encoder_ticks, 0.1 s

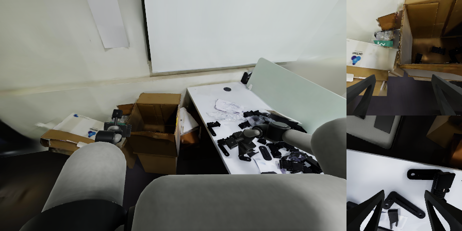R joints -5 70 -26 -114 -26 -2 -67, 403 -269 90, -5 17 -98, 93 37 1, 66. L joints 19 29 18 -123 10 50 -11, 519 379 149, 75 12 -65, 0 -98 -19, 89. Torso joints 720. Base. Camera 60 65 702, 71 1 -71, 0 -100 -2
1995,2841,1754,750,1750,2029,1290,66,2268,2373,2257,650,2159,2619,1920,89,720,0,0,2048

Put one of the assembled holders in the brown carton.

1995,2841,1754,750,1750,2029,1291,67,2268,2373,2257,650,2159,2619,1920,89,720,9,4,2048
